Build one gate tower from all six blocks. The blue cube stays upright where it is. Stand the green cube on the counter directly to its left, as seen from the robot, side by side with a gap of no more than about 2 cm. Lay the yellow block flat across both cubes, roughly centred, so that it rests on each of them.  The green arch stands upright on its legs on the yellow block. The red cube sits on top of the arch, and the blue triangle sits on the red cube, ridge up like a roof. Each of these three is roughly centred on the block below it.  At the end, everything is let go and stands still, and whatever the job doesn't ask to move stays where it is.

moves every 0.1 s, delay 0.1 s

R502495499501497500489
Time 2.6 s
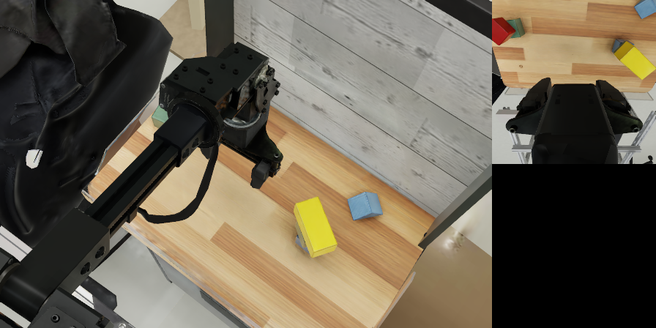C569 R501657312494599486416502554057

R503490499503494501489
R510492496504488501494
R518493494505485499500
R519499490504486500500
R517503488503485500500
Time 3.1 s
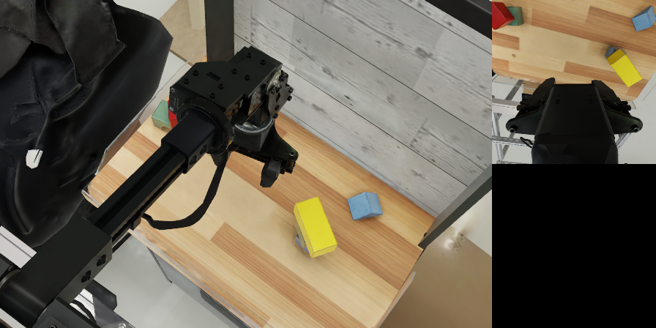C569 R505655310495599487407500536046

R516507488503485501500
R516508489503485502500
R517507488503486501500
R517506488503486501500
R516507489504485502500
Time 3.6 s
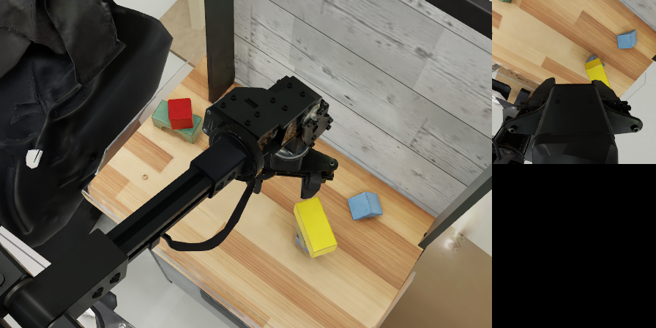C569 R514656306499600491400499506046

R515508491505486502500
R514512491504487502500
R512514491503487502500
R506511494502492502500
R503511497502494502500
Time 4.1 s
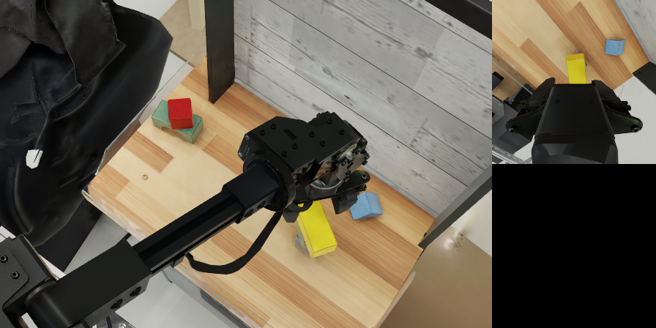C569 R522659301501600495402500478046

R502512498503493502500
R501513498502494502500
R501512498502495502500
R500509499502497502500
R499509499
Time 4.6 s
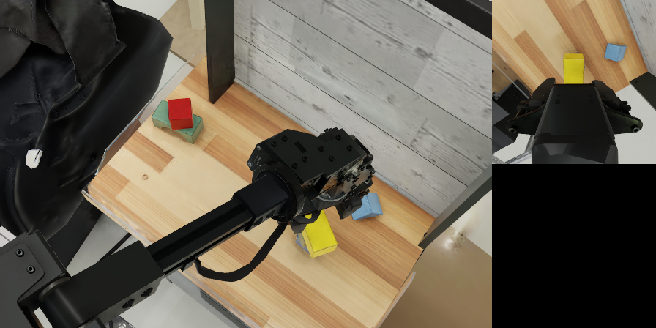C569 R523663301501600497406500466046

R499510500
R499511500501500502500
R498508500
R498506499
R498504500
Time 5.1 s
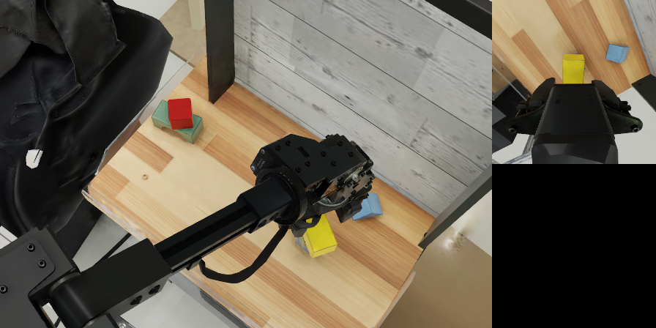C569 R524665300501600496406499465046

R498504500
R499504500
R499504501
R499503500
hold
hold
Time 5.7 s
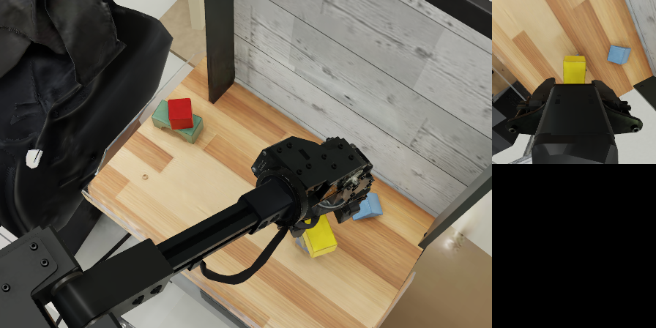C569 R523666301499600497406498465046

hold
R499509499
R498517498
R498517498
R499514499
R499509500500500500494
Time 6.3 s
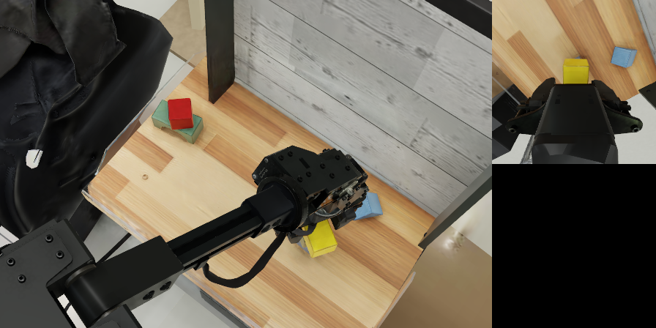C569 R523672300499600498406499465046

R499506500500500501494
R499503500500500501460
R500501499500500500460
R500500500500500500472
R500500500499500500472
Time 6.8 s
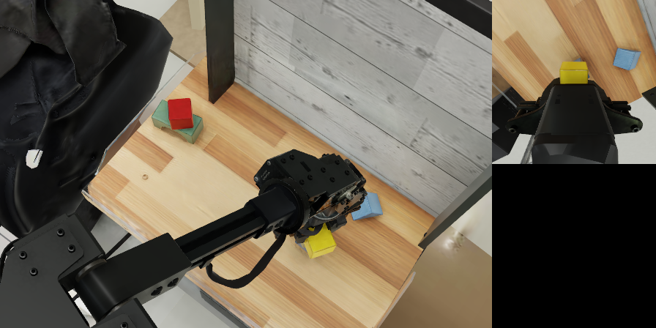C569 R523674300499600498406498465029

R500500500500500500472
R501492501500500499490
R502484502501500498490
R495480495501498499490
R487479487500495500490
R478481484500493499490
R471488482500493500490
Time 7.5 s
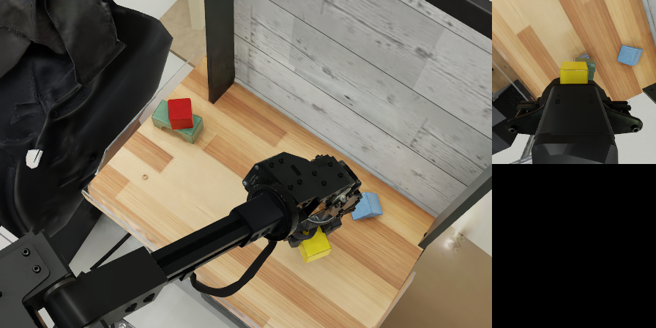C569 R519669297498600498408498461029

R475490486501494499490
R478503489501493498490
R477516491501492498490
R481517493500493499490
R490520499500494499490
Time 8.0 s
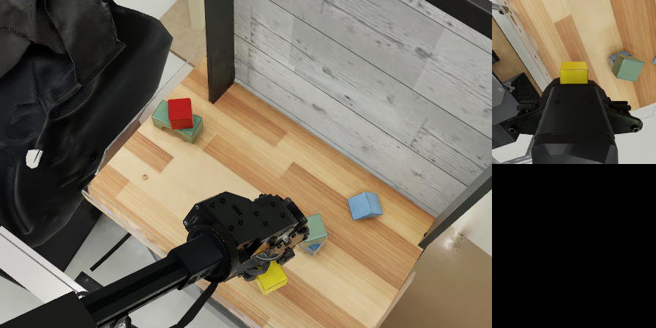C569 R507672289498600497413497451029

R497523502500495499490
R497523502499495501490
R498517501499496501490
R499514502499496501490
R500512503500497500490
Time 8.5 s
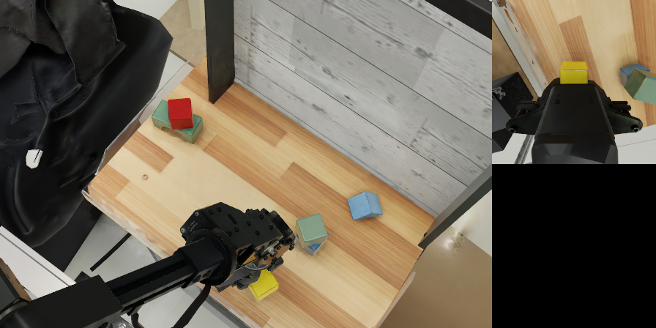C569 R506681289500600498417499445029

R499511503500498500490
R499509503500497500490
R500508503
R499505502
R499505501
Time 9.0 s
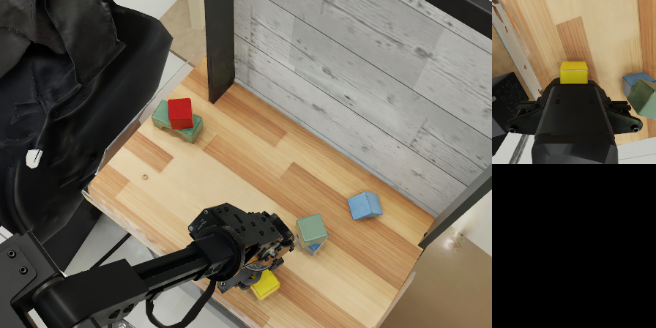C569 R506686290500600498418499442029

R499506501
R499507501
R499504502
R499501502
hold
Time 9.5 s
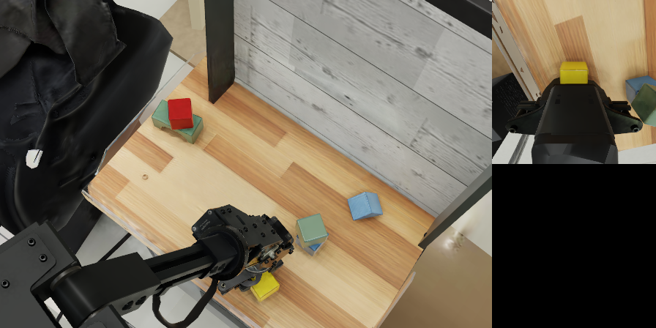C569 R506689290500600498419499442029

hold
hold
R499500501500499500514
R499500501500499500514
R499500501500500500512
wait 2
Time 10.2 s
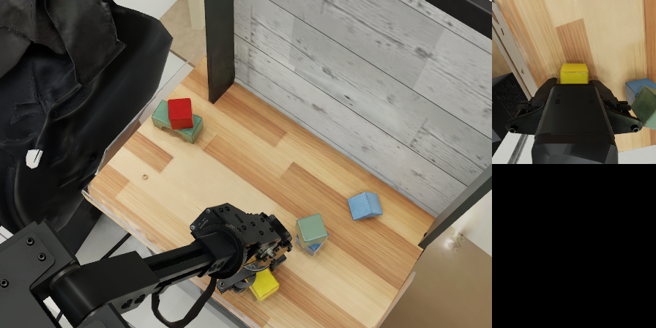C569 R506689291500600498419499441042

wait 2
R502494498
R503488495501502500500
R504478498501503500500
R505470502502503499500
R507461503501506497500
R510453503500509497500
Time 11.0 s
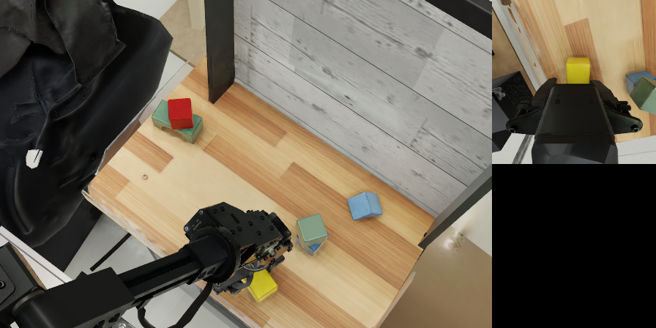C569 R505681289497600497418495443042

R521458510500511497500
R531467518501513498500
R533487518500511498500
R528503515500508498500
R522508511499507499500
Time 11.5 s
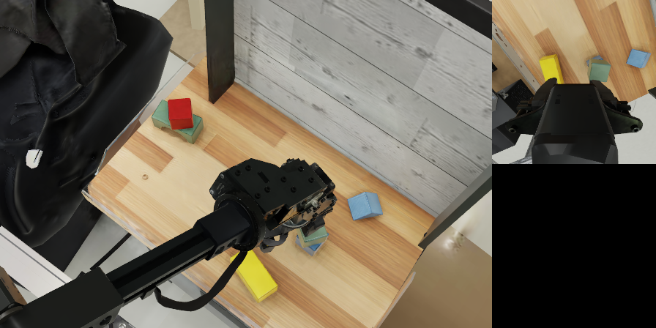C569 R515667297498600499409498460042

R516504506499505499500
R513506504500504499500
R512508503500504498500
R510508503500504499500
R509506503500504499500
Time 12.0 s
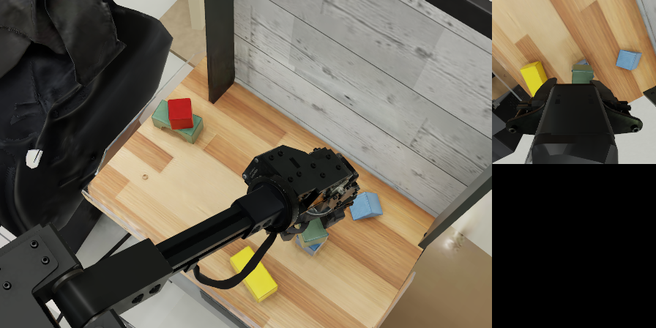C569 R521671301498600498406498466042

R507503501500503499500
R505503499
R503504499499502499500
R502505498
R501507497
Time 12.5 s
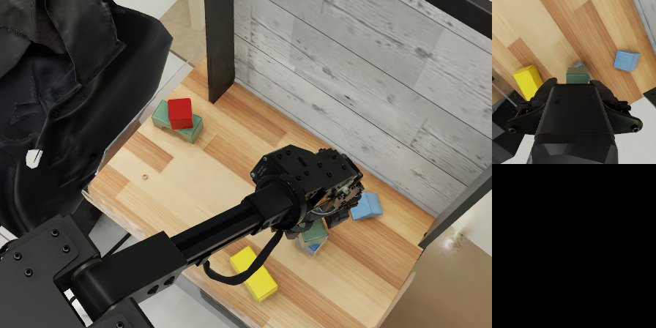C569 R522673301498600499405498469042

R502504498
R501502497
R501501497
R501501498
R502500498
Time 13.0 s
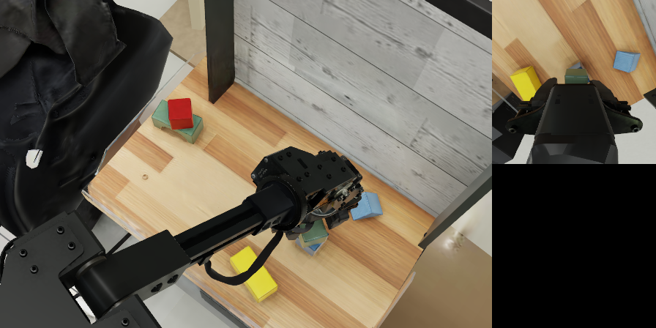C569 R522675301499600499405499469042

R502500498
R501500499
hold
hold
R502506499
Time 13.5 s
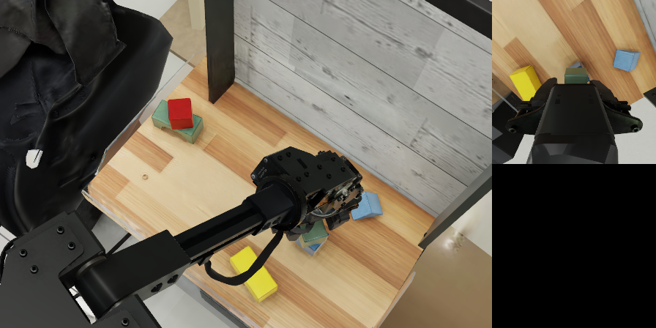C569 R522675301499600498405499469042

R502513498
R500515498
R499515498
R499510499
R499506499
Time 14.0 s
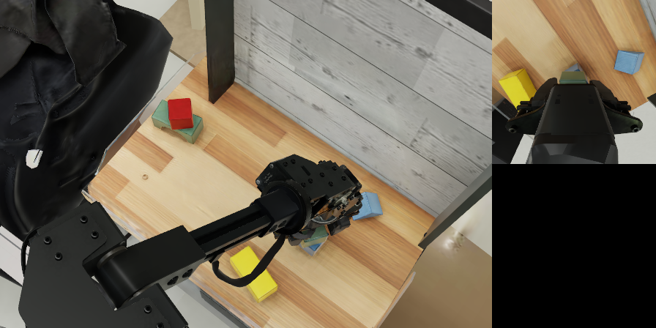C569 R523680301500600499405500470042

R500503500500500501460
R499502499499500501460
R499500500500500500472
R499501500500500501471
R499501500500500501471
R501493501500499500490
R503486502501499499490
R502481502501494499490
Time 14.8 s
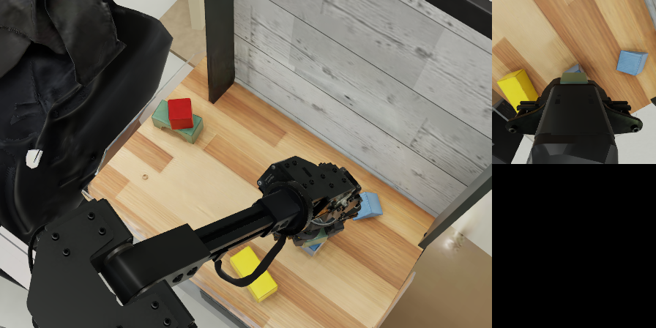C569 R523681301499600498405498470029

R501479502501488499490
R499478507502483498490
R495481510502481498490
R493485512501480499490
R491487513501480499490
